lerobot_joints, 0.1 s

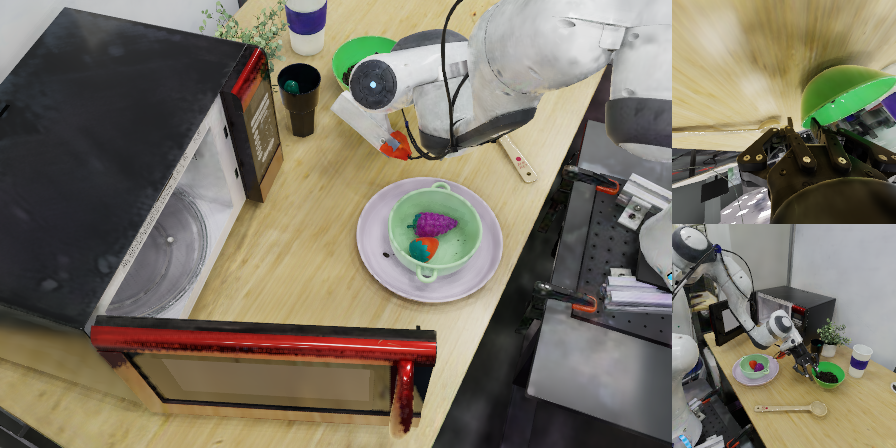R joints 55 45 -57 -130 -24 153 141, 525 -163 71, 3 -73 -69, 91 -27 32, 36. Camera 339 714 972, 19 -50 -84, -94 -35 0
{"j1.pos": 55.1, "j2.pos": 44.5, "j3.pos": -57.3, "j4.pos": -130.2, "j5.pos": -24.2, "j6.pos": 152.6, "j7.pos": 141.1, "grip.pos": 41}

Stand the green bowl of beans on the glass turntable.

{"j1.pos": 52.3, "j2.pos": 48.1, "j3.pos": -55.4, "j4.pos": -128.2, "j5.pos": -23.4, "j6.pos": 154.7, "j7.pos": 141.6, "grip.pos": 41}
